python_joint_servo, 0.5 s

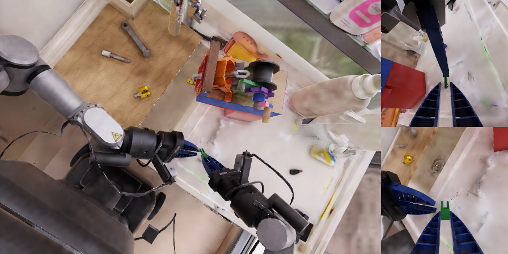R joints 8 -69 -1 -112 -110 60 -116, 299 -228 58, 24 71 -66, 52 -67 -53, 15. L joints -56 32 -86 -115 -16 39 68, 300 -182 58, 40 -83 -39, -73 -3 -69, 15. Camera 249 -71 743, 15 -8 -98, 56 -81 15
right.servo_j([0.139, -1.196, -0.013, -1.956, -1.914, 1.043, -2.019])
right.gripper.move(0.015)
left.servo_j([-0.972, 0.566, -1.494, -2.008, -0.273, 0.678, 1.191])
left.gripper.move(0.015)

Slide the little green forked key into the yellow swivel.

right.gripper.move(0.000)
left.servo_j([-0.968, 0.597, -1.498, -2.049, -0.274, 0.694, 1.195])
left.gripper.move(0.014)
